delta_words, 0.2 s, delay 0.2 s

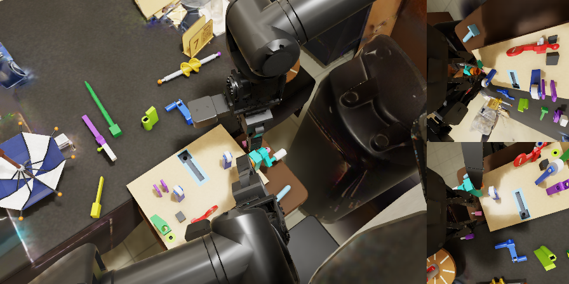R 80 747 362, 1 100 5, -31 -5 95, 36. L 77 717 279, 2 66 75, -44 -67 60, 23. Camera 787, 0 91 42, 100 0 0

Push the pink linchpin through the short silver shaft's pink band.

R down 35 away 1 tipaway 0 close 4 L right 0 close 23
